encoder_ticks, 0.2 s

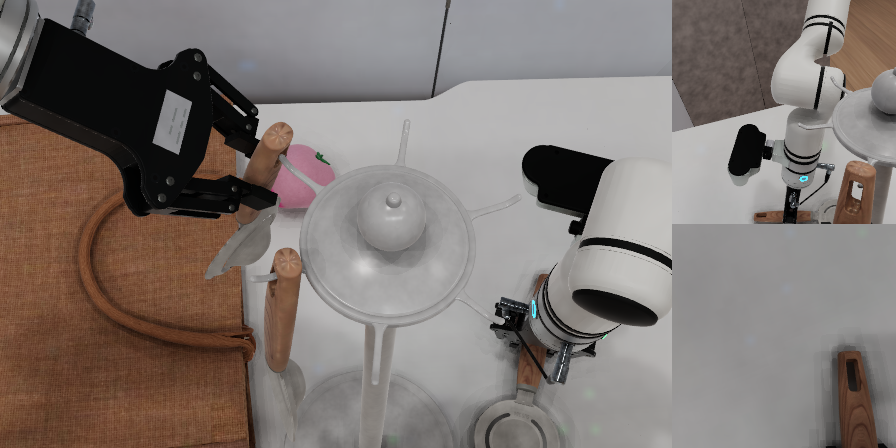R joints 68 102 -154 -58 61 60 86, 392 -130 17, 19 -6 -98, -35 -94 -1, 27. L joints -61 -61 -60 -53 -136 89 271, 372 97 363, -9 -75 -65, -96 23 -14, 22. Camera 112 71 774, 48 -3 -88, -7 -100 0
2820,3210,300,1384,2740,2732,3032,27,1355,1354,1366,1449,496,3061,5128,22

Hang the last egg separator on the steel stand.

2817,3209,299,1380,2737,2731,3034,0,1374,1363,1361,1386,492,3025,5101,0
